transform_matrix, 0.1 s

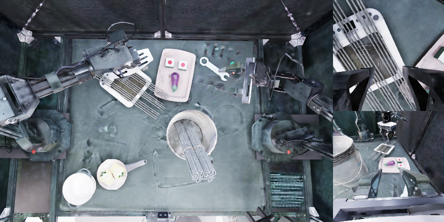R 201 -205 164, 14 93 -34, 99 -14 1, 52. L 241 106 115, 13 2 -99, 45 -89 4, 43. Camera 3 -2 882, 12 -2 -99, 1 -100 2
right matrix: 0.044 0.990 0.137 0.201 0.339 -0.144 0.930 -0.205 0.940 0.006 -0.342 0.164; gripper: 0.052
left matrix: 0.883 0.449 0.135 0.241 0.450 -0.893 0.024 0.106 0.131 0.040 -0.991 0.115; gripper: 0.043

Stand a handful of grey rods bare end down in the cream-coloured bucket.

right matrix: 0.042 0.989 0.139 0.201 0.338 -0.145 0.930 -0.205 0.940 0.008 -0.341 0.164
left matrix: 0.825 0.556 0.096 0.245 0.556 -0.830 0.027 0.145 0.095 0.031 -0.995 0.104
